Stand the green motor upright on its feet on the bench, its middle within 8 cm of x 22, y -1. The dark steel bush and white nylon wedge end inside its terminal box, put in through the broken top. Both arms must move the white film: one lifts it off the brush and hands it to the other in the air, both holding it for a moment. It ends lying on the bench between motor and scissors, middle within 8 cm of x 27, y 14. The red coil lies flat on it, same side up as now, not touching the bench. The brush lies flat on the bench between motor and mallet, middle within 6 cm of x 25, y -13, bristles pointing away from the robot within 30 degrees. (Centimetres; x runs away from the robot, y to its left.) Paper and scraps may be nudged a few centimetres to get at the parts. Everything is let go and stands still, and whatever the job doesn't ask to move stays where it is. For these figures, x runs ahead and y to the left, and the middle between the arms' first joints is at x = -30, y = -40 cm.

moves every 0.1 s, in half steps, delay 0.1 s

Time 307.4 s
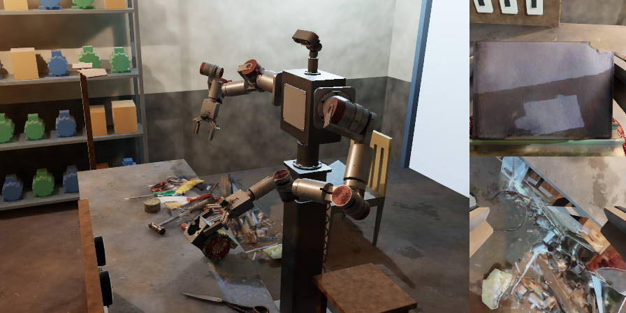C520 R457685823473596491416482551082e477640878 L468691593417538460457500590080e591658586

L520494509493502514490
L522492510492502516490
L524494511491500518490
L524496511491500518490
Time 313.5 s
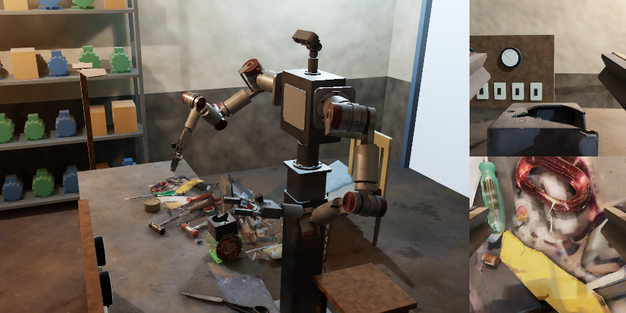C520 R424707755459588475485520597082e481663826 L492674605413472460458500591082e602667596

R505534410504518512500e545504408
R510522414505512517500e548500415
R515512418504506518500e551498425
R519506424502504518500e550496433
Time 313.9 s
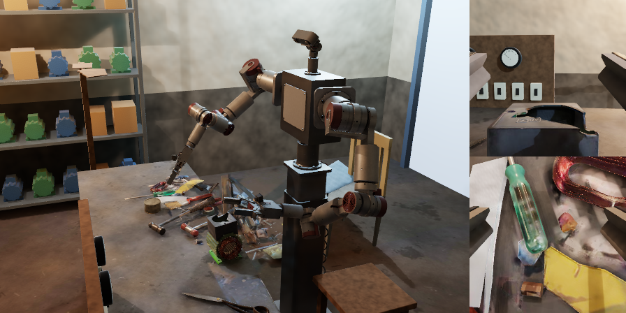C520 R423713740449585483496517598082e489664809 L492674605413472460458500591082e602667596

R522498427502502518500e547494441
R522490435502498518500e542492449
R521486442502496518500e536492460
R519488454502498513500e531492469
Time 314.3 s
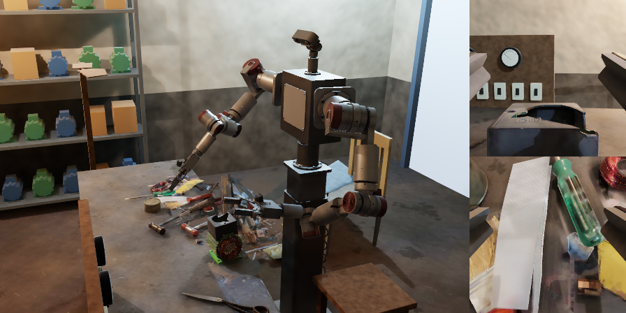C520 R426713725437576486496514599082e500663796 L492674605413472460458500591082e602667596

R514488467501498509500e523494477
R509492480500498506500e513498488
R505498491e505500498
hold
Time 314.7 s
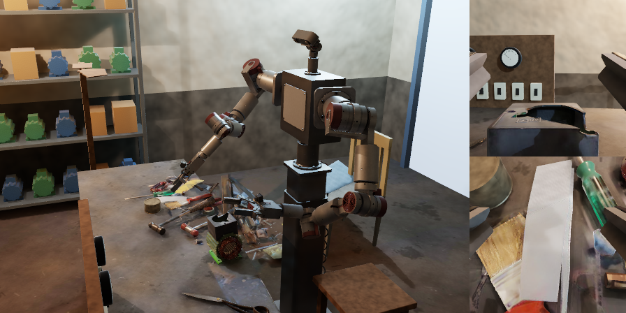C520 R429711719432572486494514599082e504661792 L492674605413472460458500591082e602667596

hold
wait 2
R503506499500500500495 L497500501499504491500
R504510495500500500495 L496500505498508482500
R508516495500500500489 L496500505499510474500
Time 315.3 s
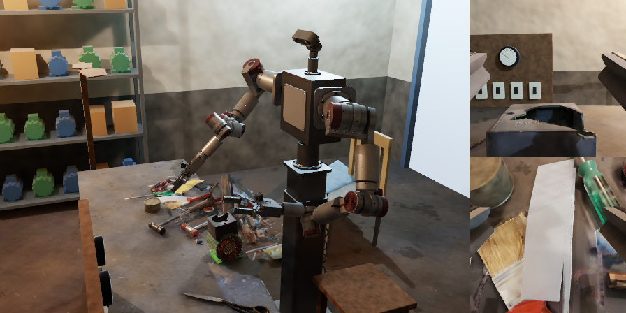C520 R429712719432572486494514599080e504661792 L492673606411475462460502592082e603665593

R508518495500500500489 L495500502496514469500
R509520493500500500489 L495498502496516469500
R509520493500500500489 L495498502495514468500
R508520495500500500489 L494498504497514467500
